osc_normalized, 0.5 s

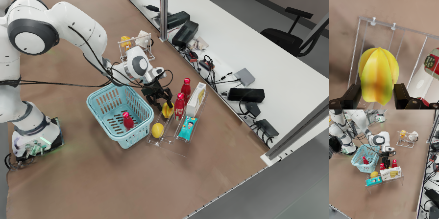R 625 -182 63, 21 -56 -80, 70 -49 52, 48. Camera 308 -719 891, 30 52 -80, 87 -50 0

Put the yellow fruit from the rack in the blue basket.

[-0.042, 0.202, 0.630, 0.031, 0.005, -0.062, 0.76]
